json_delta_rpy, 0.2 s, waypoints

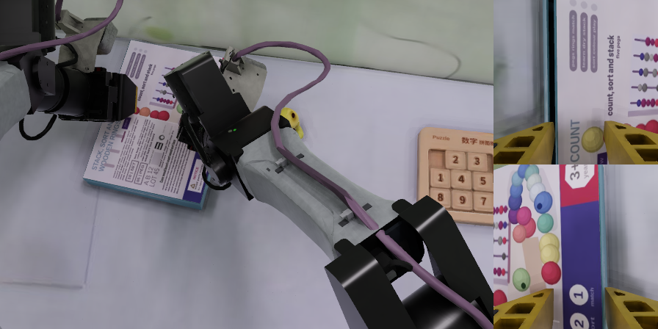R 399 85 45, 49 24 -84, -12 -94 -33, 33. L 418 221 52, 37 -34 -86, -9 -94 34, 34. Camera 56 -2 817, 35 4 -94, 11 -99 0

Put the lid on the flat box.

{"right": {"position": {"x": 6.5, "y": 2.7, "z": 2.9}, "rotation": {"roll": -0.6, "pitch": -2.4, "yaw": -0.5}, "grip": 0.36}, "left": {"position": {"x": 5.1, "y": 2.5, "z": -0.9}, "rotation": {"roll": -0.5, "pitch": -0.8, "yaw": -0.5}}}
